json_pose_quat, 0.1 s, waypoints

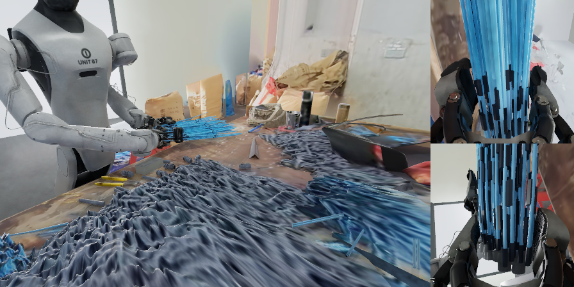R 241 254 88, -41 88 -23, 16 -18 -97, 62. L 193 359 86, 96 25 -13, 12 3 99, 62. Camera 1064 -462 473, -54 75 -37, 81 58 0
{"right": {"position": [0.241, 0.254, 0.088], "rotation": [0.610, -0.760, -0.195, 0.114], "gripper": 0.062}, "left": {"position": [0.193, 0.359, 0.086], "rotation": [0.403, 0.459, 0.595, 0.522], "gripper": 0.062}}

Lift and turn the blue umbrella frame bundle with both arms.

{"right": {"position": [0.255, 0.253, 0.086], "rotation": [0.606, -0.766, -0.184, 0.107], "gripper": 0.023}, "left": {"position": [0.198, 0.351, 0.095], "rotation": [0.400, 0.441, 0.596, 0.538], "gripper": 0.022}}
